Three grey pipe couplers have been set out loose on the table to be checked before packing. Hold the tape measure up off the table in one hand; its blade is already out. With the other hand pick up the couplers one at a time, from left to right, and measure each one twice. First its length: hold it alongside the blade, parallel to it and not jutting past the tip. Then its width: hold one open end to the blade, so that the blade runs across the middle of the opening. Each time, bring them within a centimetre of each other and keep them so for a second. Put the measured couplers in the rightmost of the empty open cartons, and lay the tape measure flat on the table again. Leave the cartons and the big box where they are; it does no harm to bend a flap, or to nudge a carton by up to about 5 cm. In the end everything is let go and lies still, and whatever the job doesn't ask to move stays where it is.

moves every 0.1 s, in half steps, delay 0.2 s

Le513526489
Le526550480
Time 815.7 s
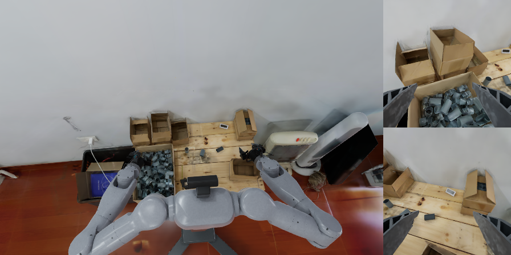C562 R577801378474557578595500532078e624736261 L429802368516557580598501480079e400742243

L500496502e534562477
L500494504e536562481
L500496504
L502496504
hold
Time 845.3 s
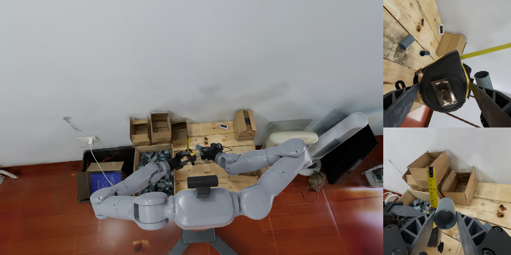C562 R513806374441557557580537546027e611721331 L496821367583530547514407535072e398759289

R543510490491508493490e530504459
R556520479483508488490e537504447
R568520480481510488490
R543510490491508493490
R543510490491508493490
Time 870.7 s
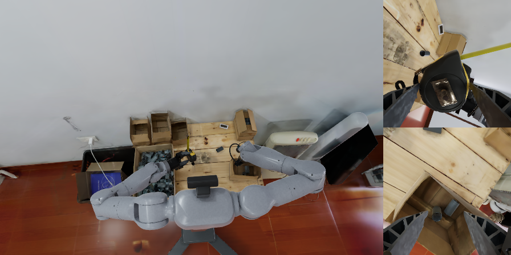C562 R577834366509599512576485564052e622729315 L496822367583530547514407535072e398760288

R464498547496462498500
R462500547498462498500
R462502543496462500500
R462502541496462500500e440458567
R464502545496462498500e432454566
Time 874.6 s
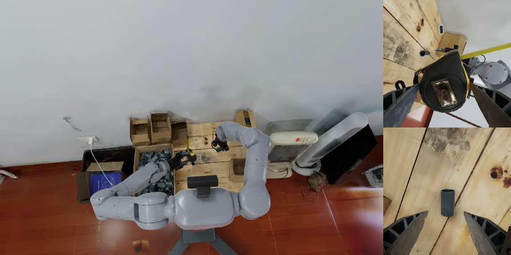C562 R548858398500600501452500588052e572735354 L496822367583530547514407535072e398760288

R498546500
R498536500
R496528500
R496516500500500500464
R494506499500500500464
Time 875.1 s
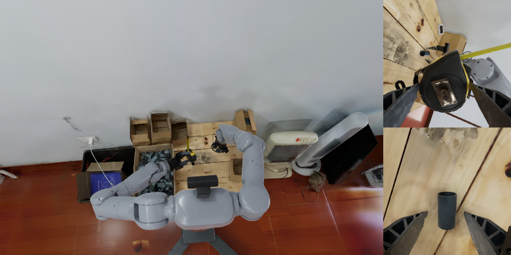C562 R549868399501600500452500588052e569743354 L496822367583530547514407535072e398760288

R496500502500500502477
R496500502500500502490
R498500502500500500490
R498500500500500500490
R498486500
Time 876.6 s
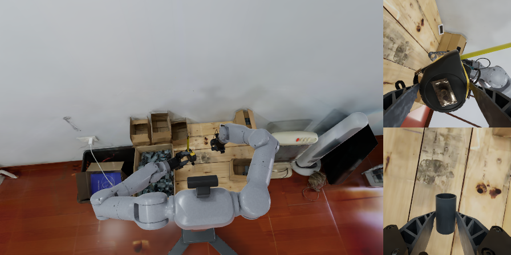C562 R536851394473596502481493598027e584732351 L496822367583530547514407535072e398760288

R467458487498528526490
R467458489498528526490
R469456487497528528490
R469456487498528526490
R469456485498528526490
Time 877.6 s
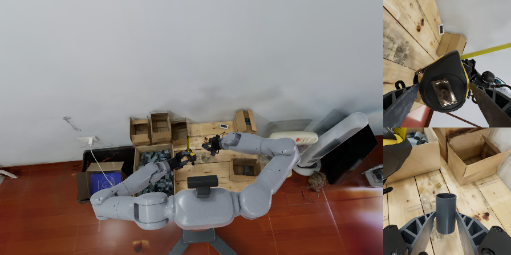C562 R517829388437574523535501594027e606731338 L496822367583530547514407535072e398760288

R469456485498528526490
R469456483498528526490
R470458481496526526490
R467458483496526526490
R467458483498528526490
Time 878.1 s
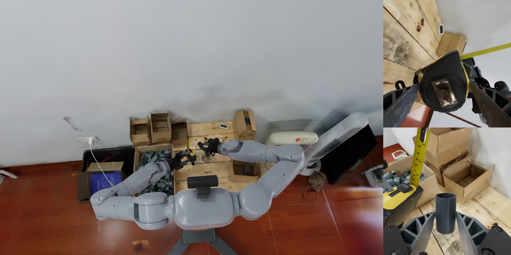C562 R509818385429559539556514582027e611734332 L496822367583530547514407535072e398760288

R468458481498526526490
R468460479496526526490
R467466485496526526490
R465470485496524526490
R467484493497514516490
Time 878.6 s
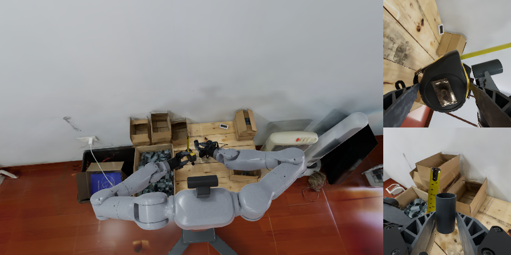C562 R502807382430543557570530565027e612738330 L496822367583530547514407535072e398760288

R470496497497504508490
R477498506
R486500505500502502490
R489500507
R489504507
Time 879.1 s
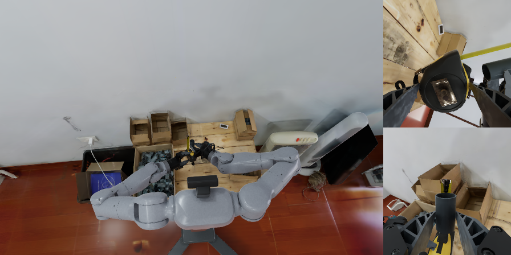C562 R496804382431538561572537559027e608742333 L496822367583530547514407535072e398760288

R491504507
R491504507
R491504507
R491502507
R496500504
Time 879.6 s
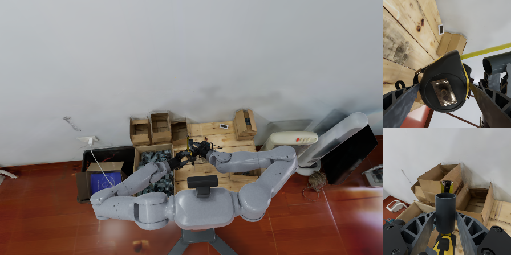C562 R494805384430538561572537559027e606743335 L496822367583530547514407535072e398760288

hold
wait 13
R507496495494498497490 L500500500506502505490
R515492487491496493490 L500500500511506509490
R522484484489492489490 L502496500515508511490
R524484482485492487490 L500496500517510514490
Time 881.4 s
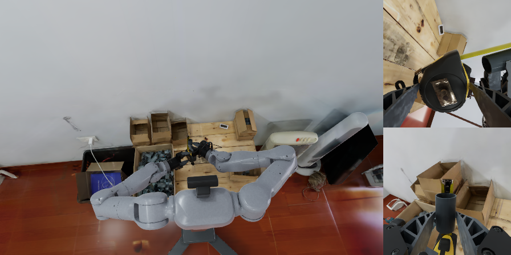C562 R494806383431542559572538558027e607741334 L496822367583531546518407531072e398760288

R528482480483492486490 L500498500521510516490
R528480476483490484490 L498498500522510518490
R528484478482488482490 L500496500524512518490
R526486478479488484490 L500496502524514518490
R515486491491494491490 L500496500515508511490
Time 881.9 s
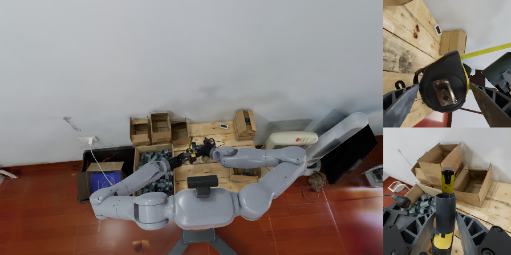C562 R501804375434562542572537558027e613733330 L496822367582536544535407510072e398759289

R513490491491494491490 L500496500515506511490
R514500481483490486490 L500498500519510516490
R511494491489492489490 L498498500515508511490
R508496497489494489490 L498498502515506511490
R509500493487492489490 L500498500515508511490
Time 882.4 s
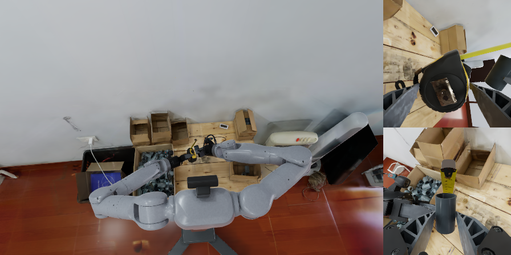C562 R505803371438574528572538559027e614729329 L496822367581539543546412493072e397758290

R506496497491492489490 L500496500515508511490
R502496498494496495490 L498498500509504507490
R502498498493496493490 L500498500509504509490
R507502493487494489490 L500500500515508513490
R502498498493494491490 L500498502511506507490
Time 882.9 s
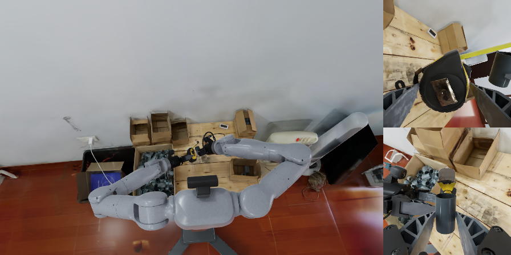C562 R507804369444581517572538558027e612726331 L496822367580542543553418480072e397757290

R502498500495494493490 L498498502509504507490
R504500496491494491490 L498498502511506509490
R502498500494496495490 L498498500508504505490
R498496504
hold
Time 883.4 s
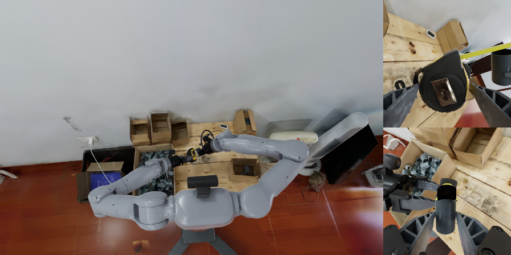C562 R508804368449586508572537559027e610724334 L496822367579543543558424470072e397756291

hold
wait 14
R511504491500504498490
R520508482
R541518474496508498490
R559526475496512498490
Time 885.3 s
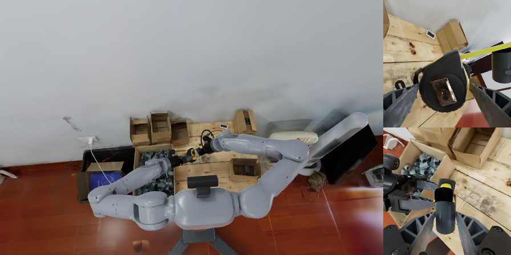C562 R509804367450586509573536558027e611724332 L496822367579543543558424470072e396756290

R554526479496512498490
R556526481494512497490
R564528486496512496490
R570532486496514498490
R543520488496510500490
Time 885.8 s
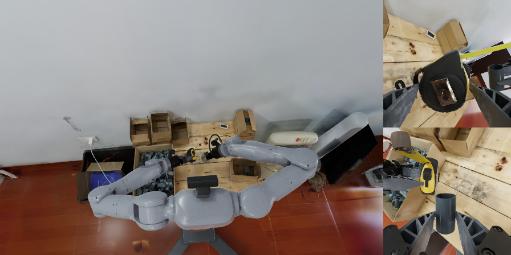C562 R523810363453588512579535550027e619726322 L496822367579543543558424470072e396756290

R543520488494510497490 L500502500498496502490
R555526487496510498490 L500504498496494502490
R570532486496514498490 L500506496494494501490
R545520488496510498490 L498504500496496502490
R543520490496508498490 L498508498492492503490
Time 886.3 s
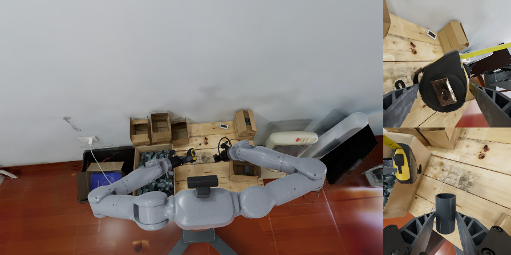C562 R537816361456589514584535542027e624727311 L496822367578544544559424473072e396756290

R555526489496510498490 L497514494487486507490
R570532486494514495490 L499512490487484507490
R545522490496510498490 L501506494492490503490
R545520490498510498490 L501510494490490503490
R557526489496512498490 L497516494485484507490
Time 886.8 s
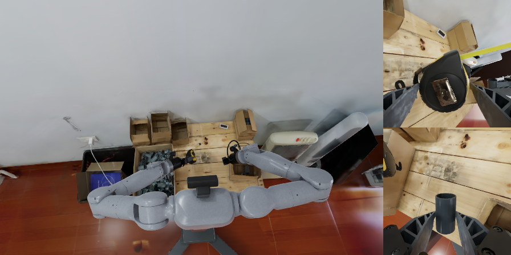C562 R549821359459590515587533535027e627728301 L496824365572551547563424485072e396756289

R570532486494514497490 L501514488483482507490
R545522490496510498490 L503506492490490503490
R545522490496510498490 L503508492490490503490
R557526489498512496490 L499514492486484505490
R572532486496514496490 L503514486484482505490
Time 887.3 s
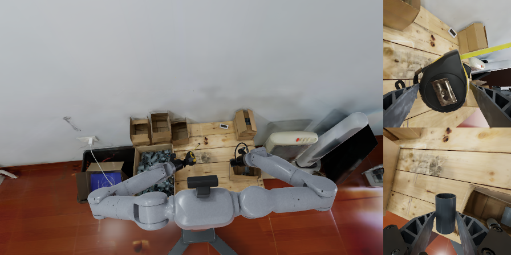C562 R561826358462591517591532528027e629729293 L495828364563560549568427502072e397757289

R543520488496508498490 L503508492490490503490
R545522488496510498490 L505508490490490503490
R557526487496512498490 L499514490485484507490
R572532486496514496490 L505514486484484505490
R545520490498508498490 L505508492490490503490
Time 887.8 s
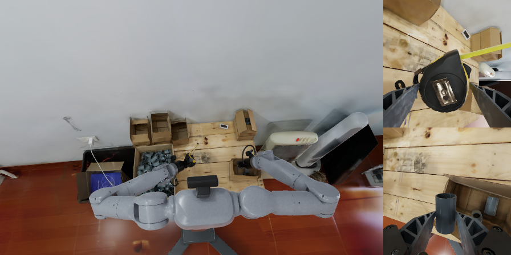C562 R576832356467592518594530518027e629729288 L494832361554568550570431520072e398759289

R522540496496510498490 L503510490490488503490
R514562501496514496490 L499516488483482507490
R512566497494512495490 L503514486483484507490
R496564500494506497490 L505510488486486505490e516526499
R486570505 L503514488484484505490e518528500
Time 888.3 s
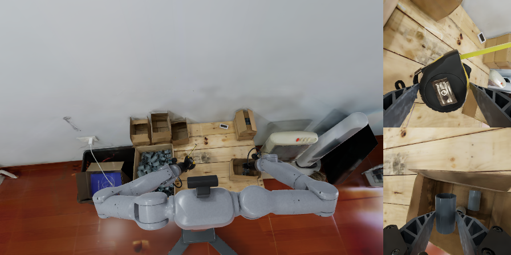C562 R583843356471593520596528507027e628730293 L494835359543576548569438537072e400763290

R478572504 L503516486482482504490
R478570502 L503518484479478506490
R480566502 L502522482475474508490
R484554499 L504522480473474508490
R488542497 L503522484475474510490
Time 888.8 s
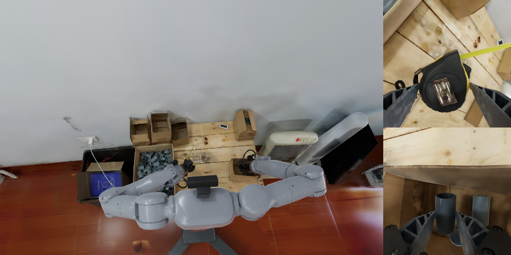C562 R579859360472594520596528506027e624733310 L493840355530586540562450560072e406770292

R492522495498500500514 L503522484475474510490
R497508494498500500513 L504522482475474508490
R500502496500502500509 L504522480475474508490
L502522482475474508490
R503490494 L504522482475474508490
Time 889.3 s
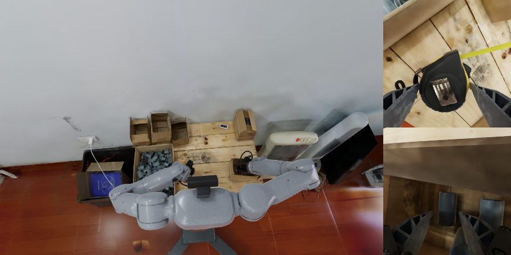C562 R577864360472594520596527506038e622736315 L493846351514596525548471583072e414777298

R507478491 L502522482473474510490
R515454491 L503522484475476508490
R521438488 L503520486477478506490
R519446494 L501514488484484505490
R519444494 L503524492490490503490e510498519
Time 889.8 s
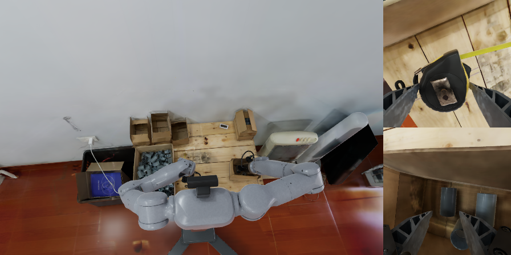C562 R580855357472594518596527507038e625733306 L493852346502600505527494596071e422781303

R519434490 L501538490492494503490e511500513
R521428494 L499544492494496503490
R523428494 L503538492
R523428492 L503534490
R518444496 L503524494
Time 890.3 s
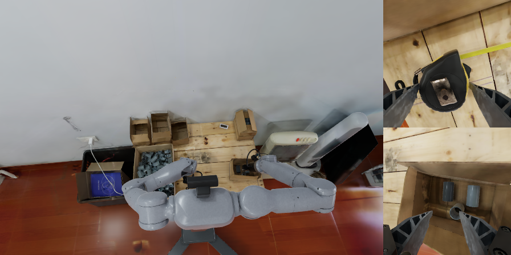C562 R584841354472594518596527507038e629730290 L492860346500600501522499598071e425782305

R512462499 L503520494
R510470497 L503520494
R506482499 L503514494
R502494500 L503504494
L503502494498500500514
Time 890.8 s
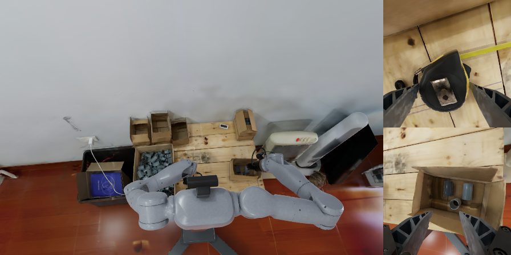C562 R588831352472594519596527506038e629730277 L492865346501600501522499598071e427784304

L501502494498500500508
L501502494498500500506
L501502494
L501502494
L500502496
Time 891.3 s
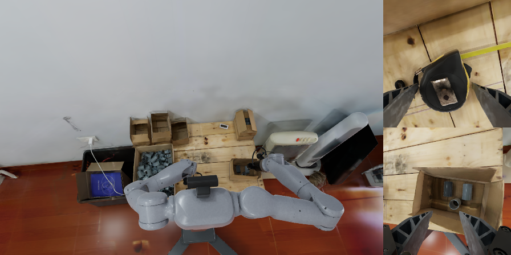C562 R587831352472594519596528506038e629730276 L493866345501600501522499598078e427784303

L500500496
L500500498
L500486498
L502474498
L500454504
L498442504e479472528
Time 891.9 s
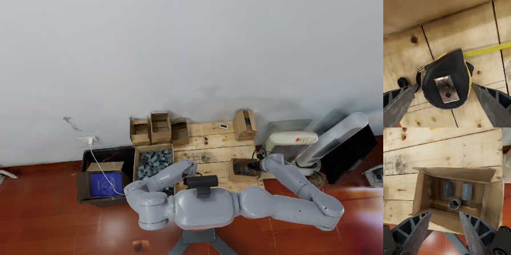C562 R587831352472594520596527506038e629730276 L493863344501600500522500598078e426783304

L497462506e484476525
L495466506
Re501492508 L496462502
Re501490508 L497460506
R496502496 L497468506
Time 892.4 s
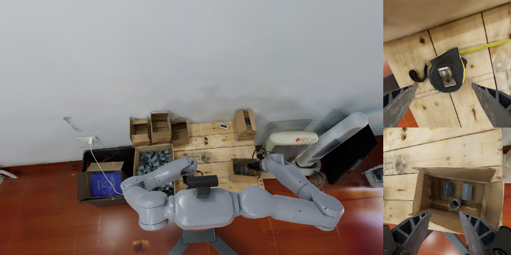C562 R588831353472594520596527506038e629730277 L493852344501600499522500598078e423779309

L498474504
L498480504e488474525
L496484502e487472527
L493486509
L497488506
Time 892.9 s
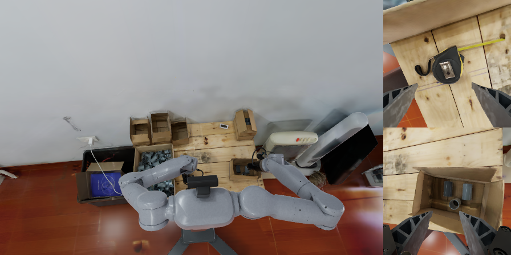C562 R587831352472594519596527506038e629729277 L493846344501600499522501598078e421775312

L498488502
L498488500
L498490502e492476521
L496494502e494478520
L493496509
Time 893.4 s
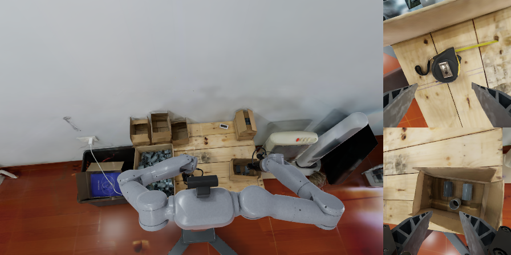C562 R587831352472594519596527506038e629729277 L494844344502600499522501598078e420772315

L498498504
hold
hold
hold
hold
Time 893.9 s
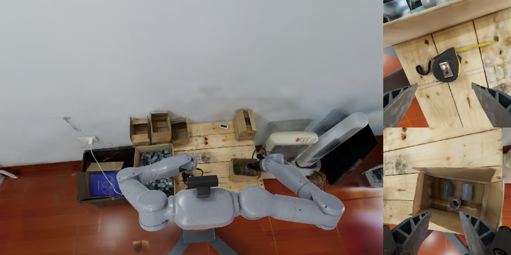C562 R587831352472594520596527506038e629729277 L493843344501600500522500598078e419770317

hold
hold
hold
hold
hold
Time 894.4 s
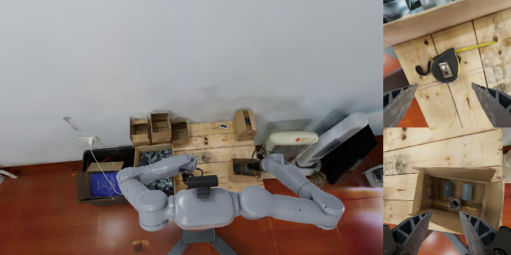C562 R587831352472594520596527506038e629729277 L493843345501600500522500598078e419770317

hold
hold
hold
hold
hold
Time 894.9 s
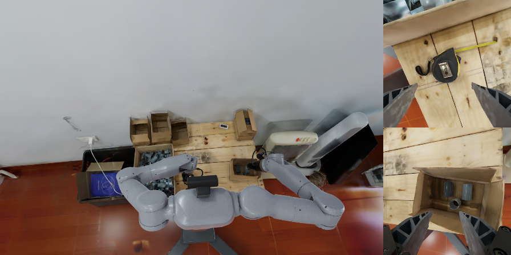C562 R587831352472594520596527506038e629729277 L493843345501600500522500598078e419770317

done
